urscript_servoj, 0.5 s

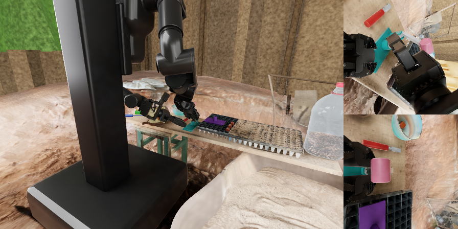R joints 35 -22 13 -114 -25 22 -23, 294 -222 59, 71 -1 -70, -2 -100 0, 16. L joints 1 9 -67 -69 6 -5 16, 224 -191 34, 58 -67 -47, -76 -65 0, 0. Camera -701 -649 447, 82 48 -32, 51 -86 0
servoj([0.6032, -0.3761, 0.2318, -1.9961, -0.4445, 0.3763, -0.4044]) # right
rq_move(205) # right
servoj([0.0158, 0.1513, -1.1653, -1.2085, 0.1059, -0.0830, 0.2768]) # left
rq_move(255) # left

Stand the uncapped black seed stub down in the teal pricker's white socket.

servoj([0.5937, -0.3704, 0.2387, -1.9722, -0.4377, 0.3628, -0.3989]) # right
rq_move(131) # right
servoj([0.0080, 0.1426, -1.1712, -1.1706, 0.1104, -0.1057, 0.2781]) # left
